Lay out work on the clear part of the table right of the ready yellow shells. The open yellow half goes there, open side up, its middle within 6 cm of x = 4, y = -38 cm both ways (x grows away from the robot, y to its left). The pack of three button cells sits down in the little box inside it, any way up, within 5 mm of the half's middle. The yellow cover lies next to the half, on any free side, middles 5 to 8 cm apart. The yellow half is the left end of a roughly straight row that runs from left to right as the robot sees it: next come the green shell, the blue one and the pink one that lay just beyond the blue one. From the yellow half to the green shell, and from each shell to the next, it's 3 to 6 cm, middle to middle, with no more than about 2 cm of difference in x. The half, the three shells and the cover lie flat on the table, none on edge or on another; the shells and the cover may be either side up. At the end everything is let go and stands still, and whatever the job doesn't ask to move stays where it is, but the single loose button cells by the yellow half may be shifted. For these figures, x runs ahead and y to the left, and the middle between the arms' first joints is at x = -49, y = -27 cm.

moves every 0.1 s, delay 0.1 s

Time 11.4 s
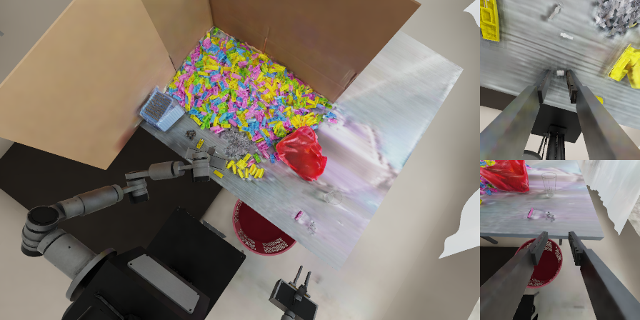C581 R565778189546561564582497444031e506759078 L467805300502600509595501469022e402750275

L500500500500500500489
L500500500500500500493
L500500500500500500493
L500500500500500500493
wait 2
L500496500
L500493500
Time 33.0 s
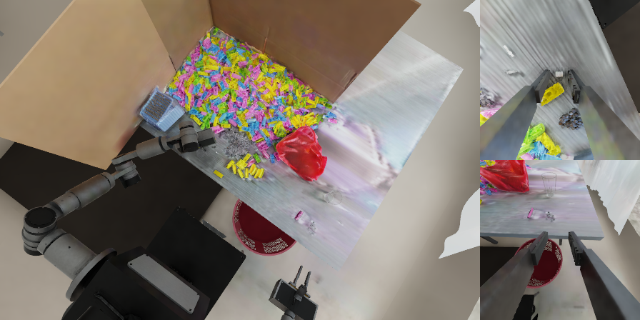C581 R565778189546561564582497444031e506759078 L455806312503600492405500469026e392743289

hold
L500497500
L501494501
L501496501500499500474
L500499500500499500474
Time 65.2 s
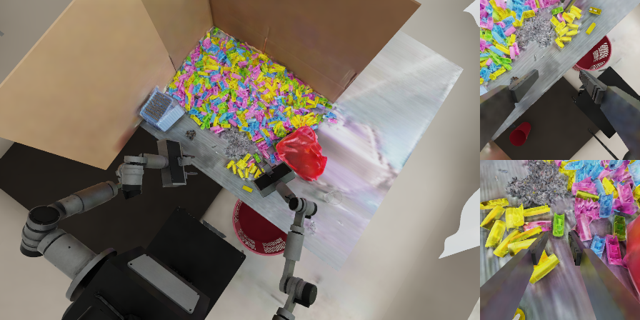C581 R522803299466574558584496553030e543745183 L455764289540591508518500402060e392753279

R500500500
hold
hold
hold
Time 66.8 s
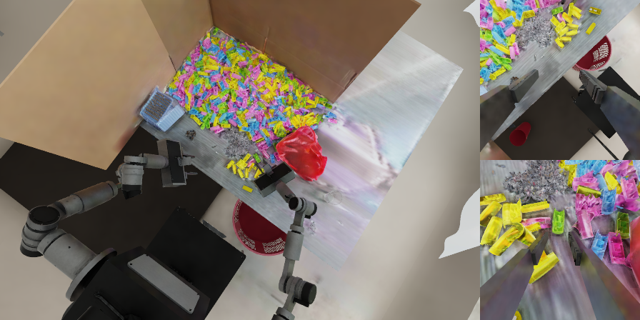C581 R522804299467574558584496554030e542745184 L455764289540591508518500402060e392753279

R498502502
R499502501
R500500500
R500500500
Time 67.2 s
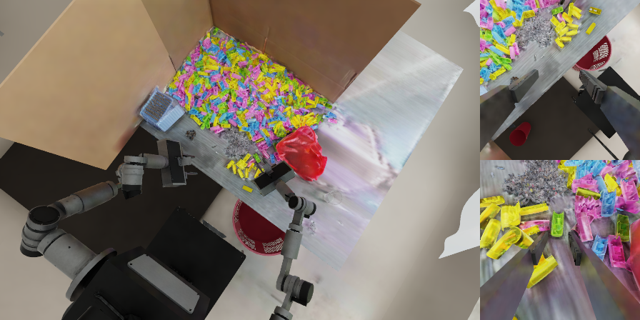C581 R522804300466574558584496554030e540745185 L455764289540591508518500402060e392753279

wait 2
R498499503
R496497505
R497497504500499499478
R500499501500499499478
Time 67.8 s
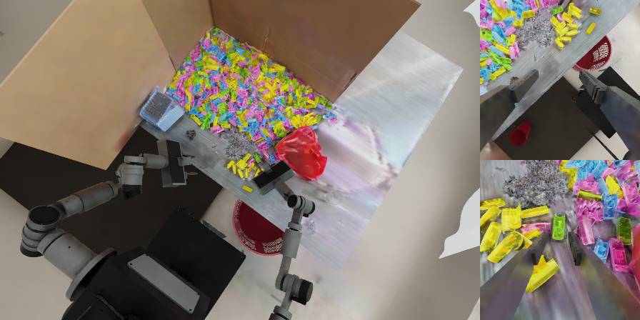C581 R521804301466574558584496554026e539744186 L455764289540591508518500402060e392753279

R500500500500500500487
R500500500500500500493
R500500500500500500493
R500500500500500500493
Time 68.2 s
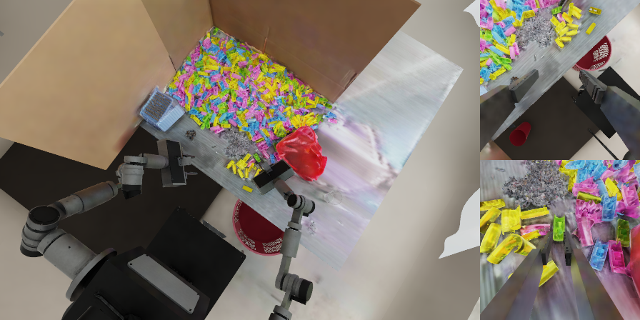C581 R521803301466575558584496554016e539744186 L455764289540591508518500402060e392753279

R500497499
R501493499
R501490499
R502488498
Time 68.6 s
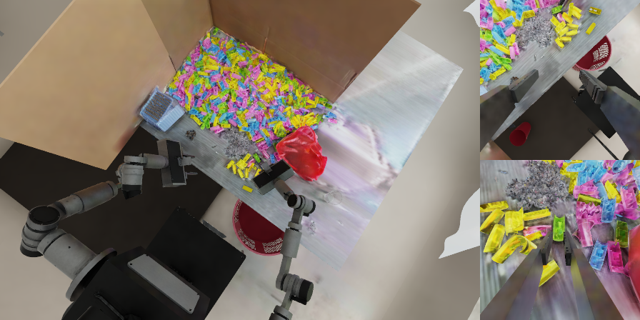C581 R521802300466575557584496555016e540744186 L455764289540591508518500402060e392753279

R503483495500504500490
R504479491500508500490e504514486
R504478490501508500490e502514486
R505479490500509500490
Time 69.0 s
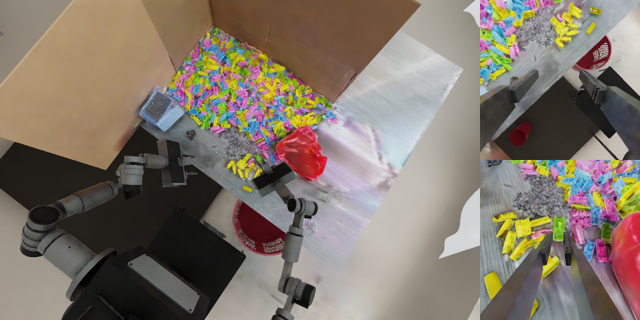C581 R522793298471574560588496548016e542746182 L455764289540591508518500402060e392753279

R502487494500505500490
R500497499
hold
hold
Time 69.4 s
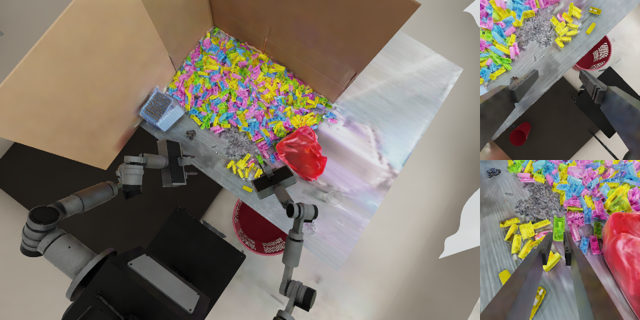C581 R523789296474574562591496542016e543748180 L455764289540591508518500402060e392753279

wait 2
R501501497e501502497
R504504490500503500490e502508490
R508508481499506500490e503515481
R511512473499508500490e504520474
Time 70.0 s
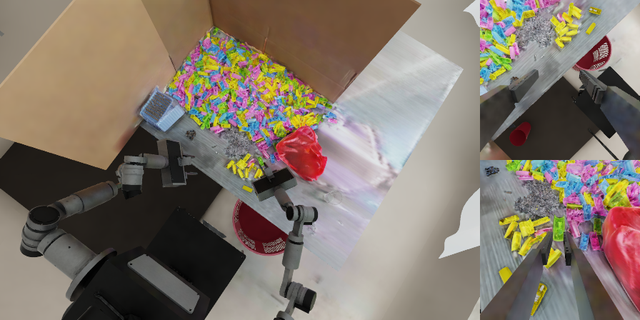C581 R524790293476574563592496540016e544751176 L455764289540591508518500402060e392753279

R513513466499511500490e504523466
R514514459499512500490e503524461
R514512456499512500490e502523457
R513510455500512500490e502519457
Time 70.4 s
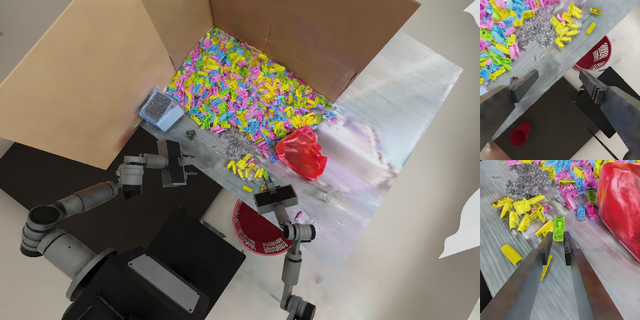C581 R529794278486575565597497524016e545760162 L455764289540591508518500402060e392753279

R510506458501511499490e501516459
R507504462500509499490e499512465
R505502471500507499490e499508473
R503502483500504499490e500504483
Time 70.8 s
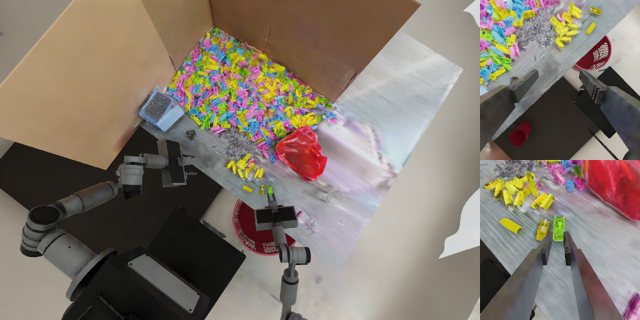C581 R533796261497575567600496509016e546766146 L455764289540591508518500402060e392753279

R501501493e500502493
hold
hold
hold
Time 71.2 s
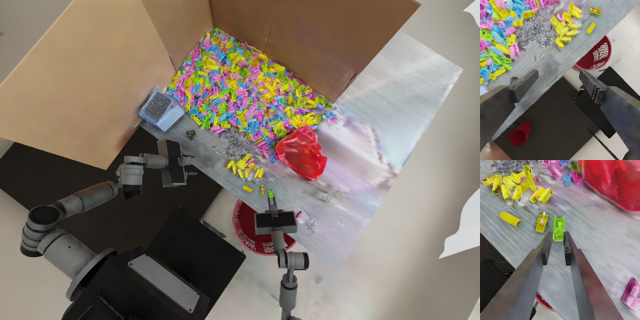C581 R534797258499575567600496506016e545767143 L455764289540591508518500402060e392753279

hold
R500506500500503500490
R499511500500506500490
R498512500500506501490
R499507500500503500490
R500506500
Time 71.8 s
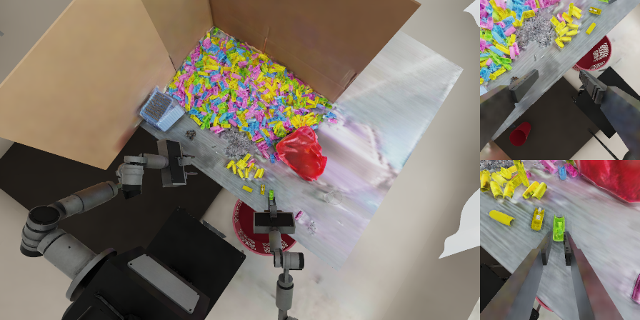C581 R534801258504575566600496499016e543769142 L455764289540591508518500402060e392753279

R501508500
R501506499
R501503499
R500503500
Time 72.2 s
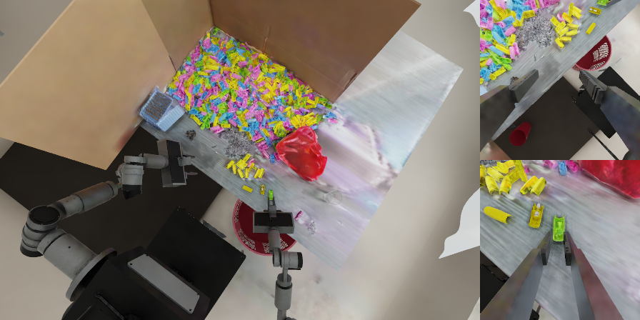C581 R534803258504574567600496498016e542769141 L455764289540591508518500402060e392753279

R500502500500500500514
R500501500500500500510
R500497500500500500505
R499493500
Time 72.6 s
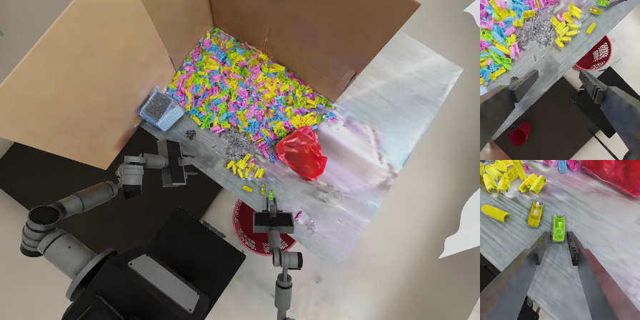C581 R534804258504575566600496498026e542769141 L455764289540591508518500402060e392753279

R499490500
R500488500
R501486503497497502505
R501484505493495503505
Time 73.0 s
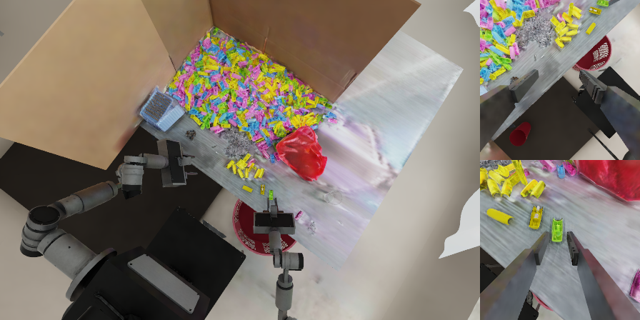C581 R535800258505575566600495498026e543769142 L455764289540591508518500402060e392753279

R501489504496497501500
R500496502
R499500500
hold
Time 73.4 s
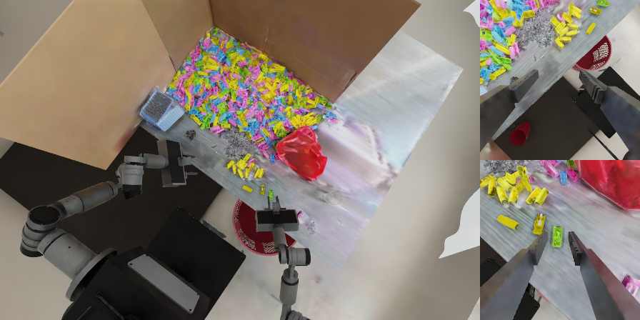C581 R535796259500578562600497503030e546766149 L455764289540591508518500402060e392753279

hold
R501500503e500499503
R503501511e500497510
R504501522499500501500e500493520
R504500531498499502500e499489530
R505498536498498501500e499485534
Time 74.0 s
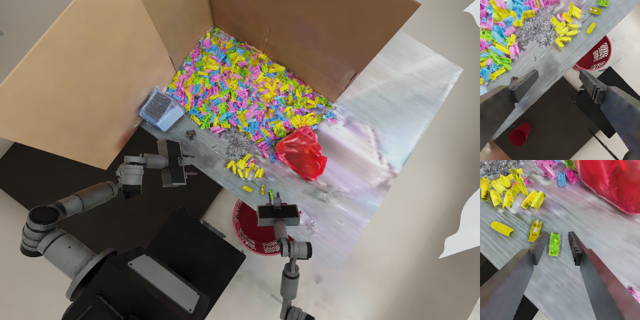C581 R536797265499579561600499503030e545763155 L455764289540591508518500402060e392753279

R504497539498498501500e498482536
R503496539498498501500e497479537
R501495536498498500500e497478534
R500495531498498500500e496478531
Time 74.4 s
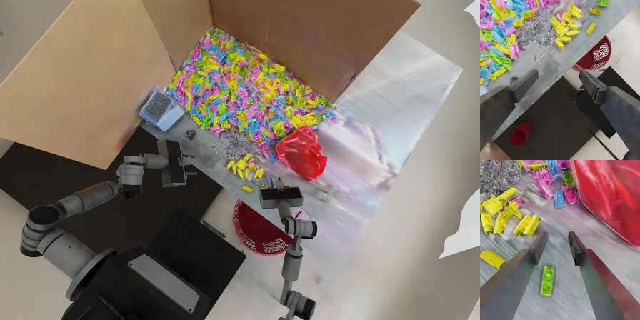C581 R538796282496582558600500506030e544756170 L455764289540591508518500402060e392753279

R499496526e496481525
R500496519499499500500e496485519
R500498510e497490512
R499499504e499496505
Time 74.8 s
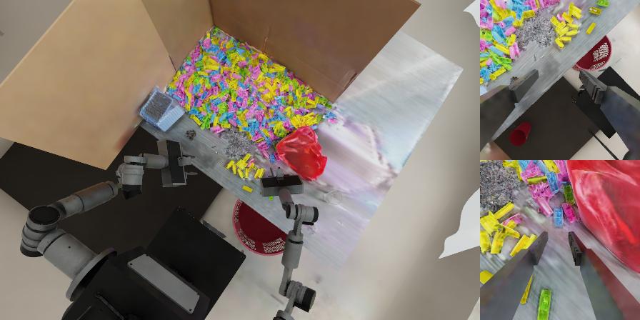C581 R538795291495583556600500508030e543749179 L455764289540591508518500402060e392753279

hold
hold
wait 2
R499506506500498500500e498497505
R497517515500495500500e493492511
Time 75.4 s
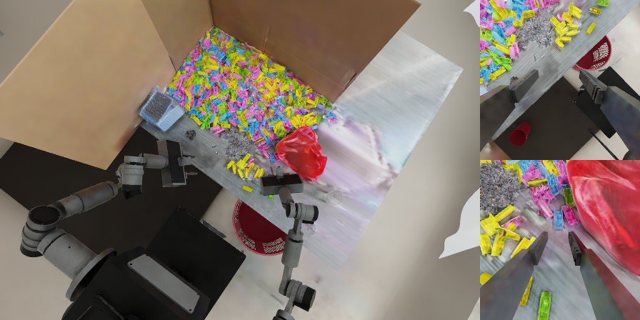C581 R538795292495583556600500509030e542748181 L455764289540591508518500402060e392753279

R496518516500496500500e492492512
R497508508e495495507
hold
hold
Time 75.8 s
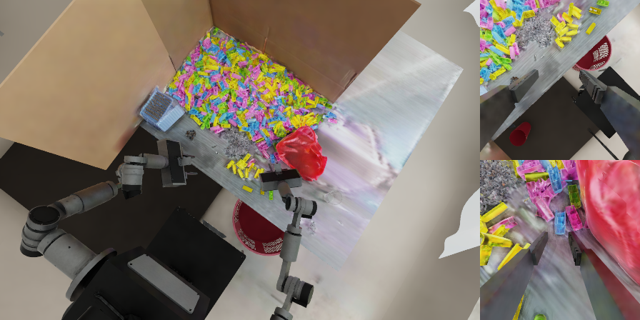C581 R537801296492583555599500513030e540746184 L455764289540591508518500402060e392753279

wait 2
R500501500
R500503501
R499503502
R499503501
R500502501
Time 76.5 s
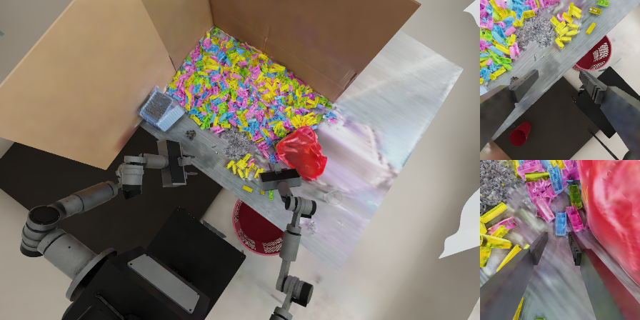C581 R536801297492583555599500513030e540746184 L455764289540591508518500402060e392753279

R500503501
R500503501e492501503
R500503502e491501503
R499503502
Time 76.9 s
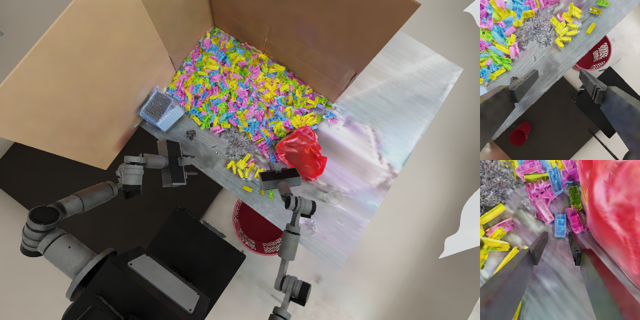C581 R537802298492583556599500514030e538746185 L455764289540591508518500402060e392753279

R499503501
R500503501
R500503502
R500503502
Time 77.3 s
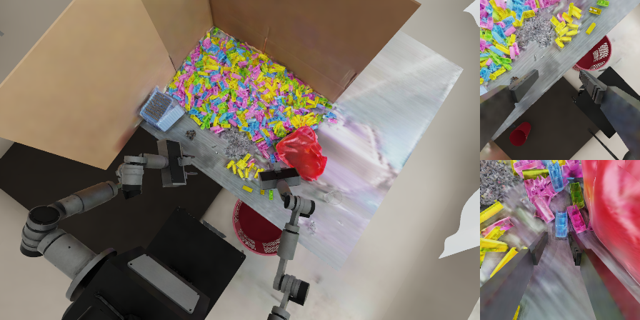C581 R536804298492583555599500513030e537746185 L455764289540591508518500402060e392753279

hold
R500502500
R500503499e493502501
R500503499e492502501
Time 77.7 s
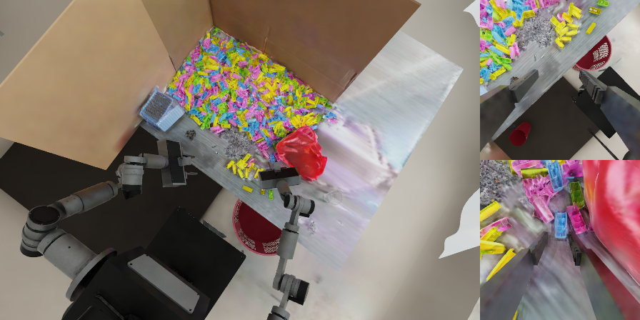C581 R536804299492583556599500514030e537746185 L455764289540591508518500402060e392753279

R498504499
R500500500
R500500500
R499502499
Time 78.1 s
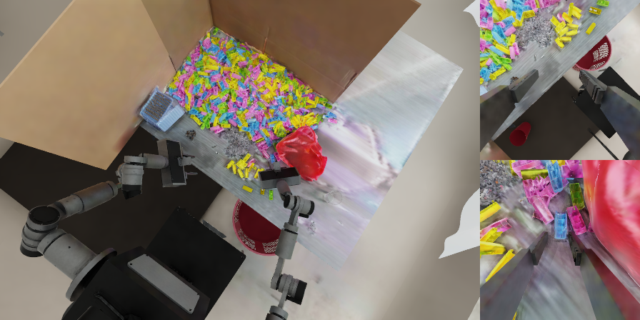C581 R536804299492582556599500514030e535746185 L455764289540591508518500402060e392753279

R500500499
R500499499
hold
hold
hold
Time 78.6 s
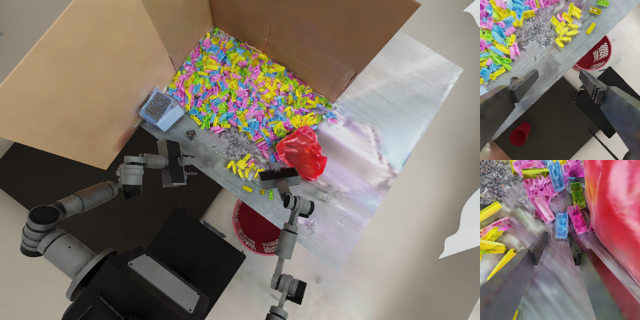C581 R536804299492583556599500514030e535746186 L455764289540591508518500402060e392753279

R501498503
R501496506
R501497504500500500477
R500499501500500500477
R500500501500500500487
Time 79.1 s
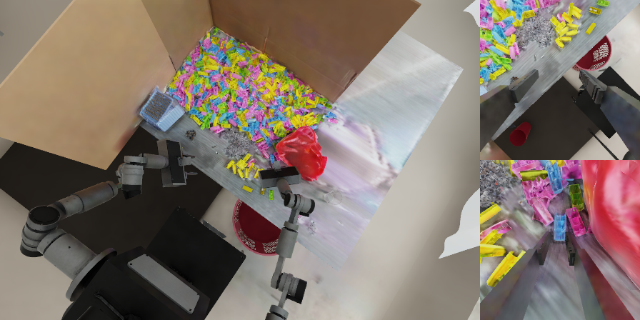C581 R536804300492583555599500513019e535745187 L455764289540591508518500402060e392753279

R500500501500500500493
R500499500500499500492
R500499500500499500492
R500496499
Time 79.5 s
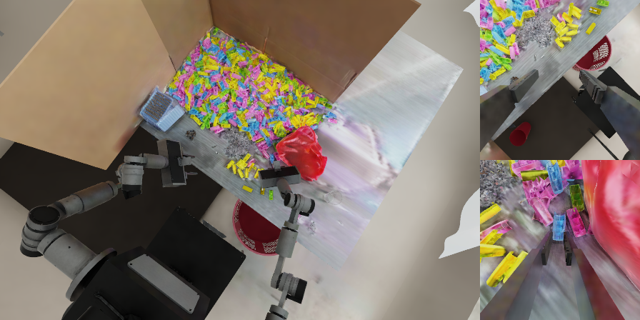C581 R536804300492583555599500514016e535744187 L455764289540591508518500402060e392753279

R499493497
R499490496
R501489495
R502483491500501500490
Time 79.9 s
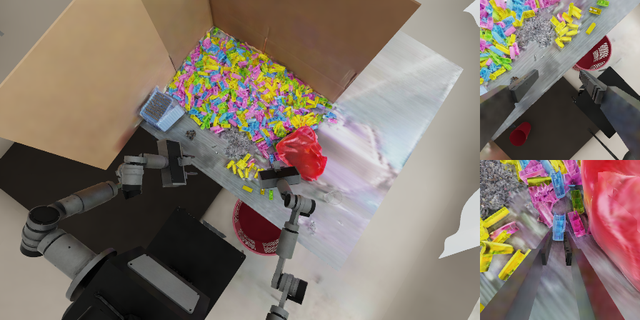C581 R536800299492583555599500515016e535745186 L455764289540591508518500402060e392753279

R503478486500502500490e499509492
R503478484500502499490e498509492
R502478483500502500490
R501488490
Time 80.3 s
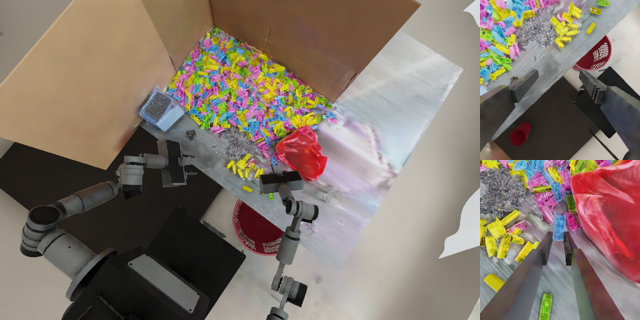C581 R537791293494583556599500511016e536748183 L455764289540591508518500402060e392753279

R501498498
hold
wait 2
R501501496e500502498
R502504487500501501490e500510490
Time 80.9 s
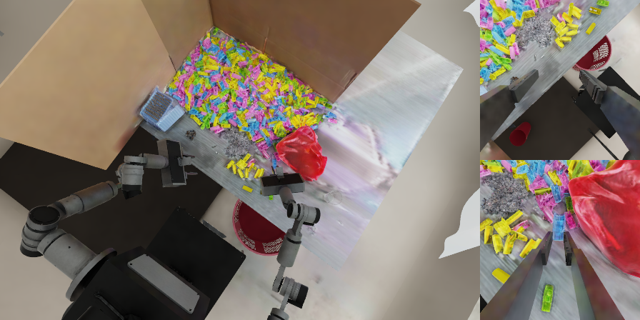C581 R537789291494583556599501511016e536750181 L455764289540591508518500402060e392753279

R504509475e500519480
R506512464500501501490e499525470
R508513455500502502490e498528463
R510513450e497528459
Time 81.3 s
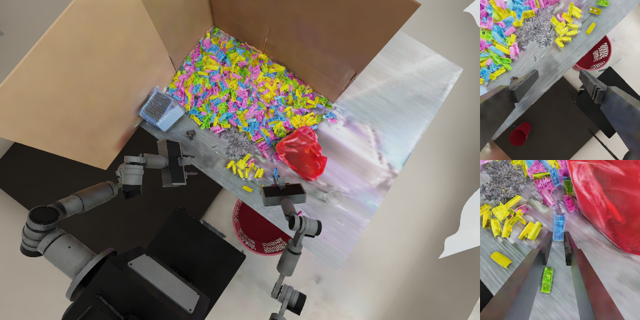C581 R539792279493582556600502509016e536757172 L455764289540591508518500402060e392753279

R510512449500502499490e497525458
R508510452499502498490e496520461
R506508461e496514470
R504505476499501499490e497508481
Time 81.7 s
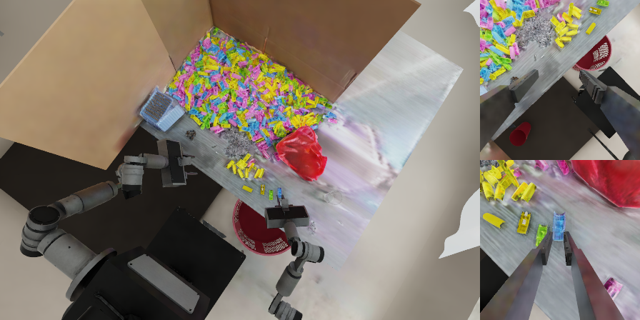C581 R543796260496583556600501506016e535766157 L455764289540591508518500402060e392753279

R501502491e499503492
hold
hold
hold
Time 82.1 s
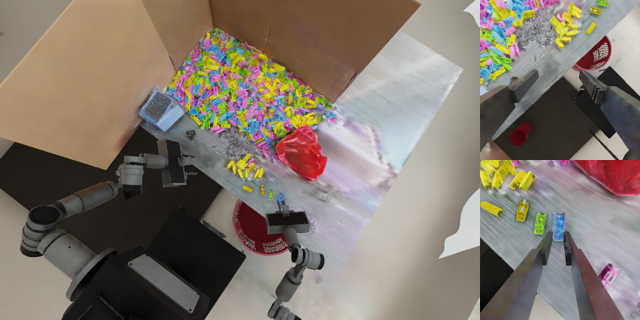C581 R544797255497583555600500505016e534768152 L455764289540591508518500402060e392753279

hold
R500506500
R500512499
R500514498
R500508499
R500506500
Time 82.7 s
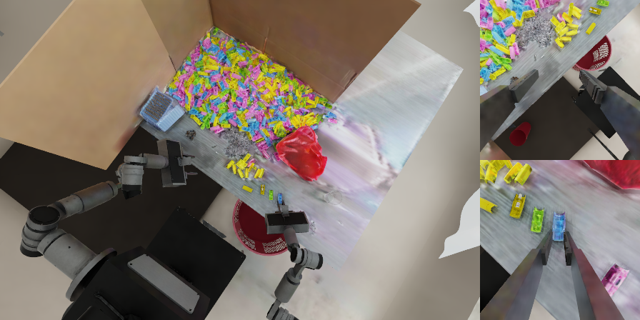C581 R544801254497583556600500505016e534769151 L455764289540591508518500402060e392753279

R501508500
R500507500
R500504500
R500502500500500500514
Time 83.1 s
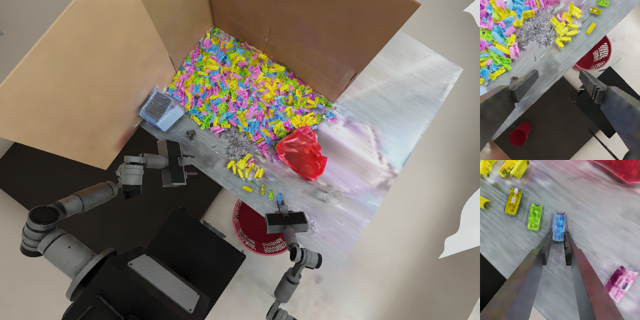C581 R544804254497583556600500505016e533770150 L455764289540591508518500402060e392753279

R500501500500500500510
R500497500
R500493500
R500490499
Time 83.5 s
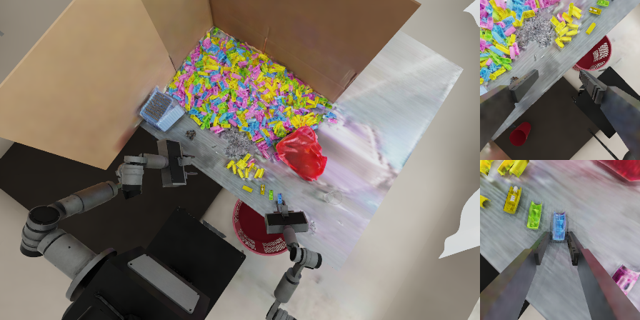C581 R544804254497583555600500506026e533770150 L455764289540591508518500402060e392753279

R500488500
R500477505500500500508
R501466510500500500508
R500479507
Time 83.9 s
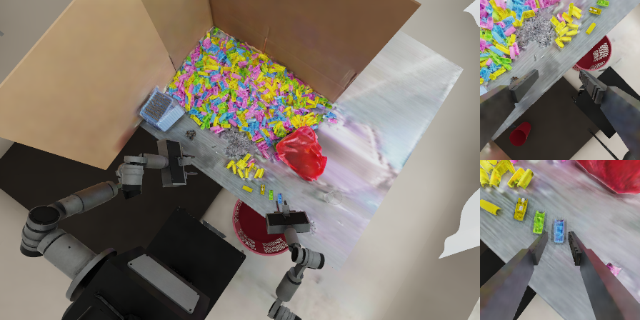C581 R544796255497584555600500506032e535768153 L455764289540591508518500402060e392753279

R501494503
hold
hold
hold
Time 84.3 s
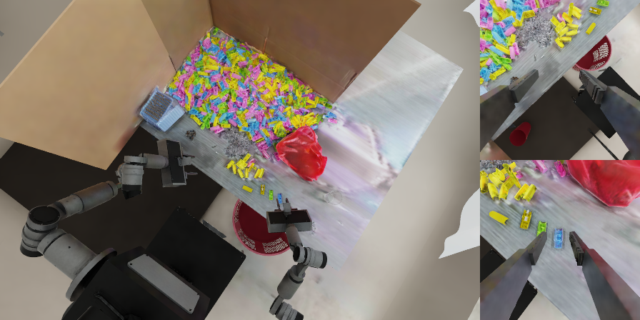C581 R544792257497583556600500506034e536766157 L455764289540591508518500402060e392753279

R500500503501499500500e500500500
R500501512502497500500e501497505
R500501524502494500500e503493513
R500500533503492499500e504489519
R501500539505491499500e505487521
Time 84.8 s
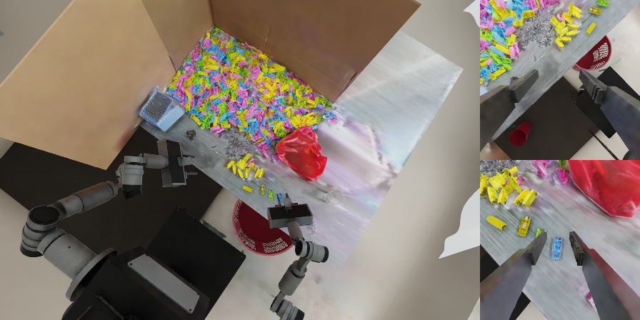C581 R545793264494582557599500512034e537764160 L455764289540591508518500402060e392753279

R501500542505490499500e505485523
R502500542505491499500e505483524
R502498541506492498500e505482523
R502499536505493498500e504483521
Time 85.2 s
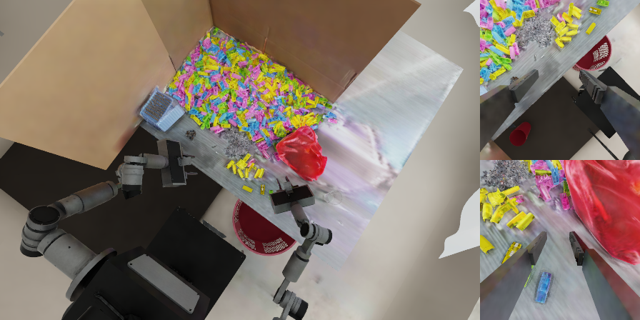C581 R545793281487577562596496526034e539758170 L455764289540591508518500402060e392753279

R502499529504494498500e503484518
R503499521503496498500e502488513
R502499513e501493508
R500499505e500497503
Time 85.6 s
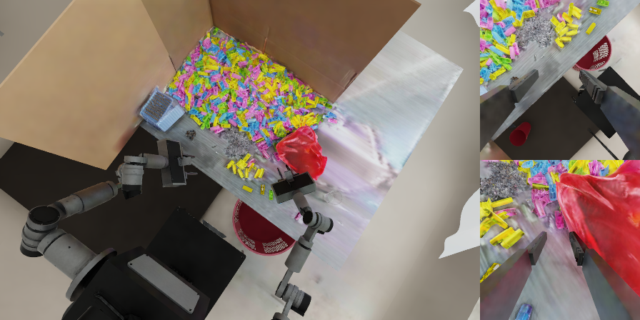C581 R546793293484575565594492533034e540752176 L455764289540591508518500402060e392753279

hold
hold
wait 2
R500503501500502501500e498501500
R498509504499507502500e493502501
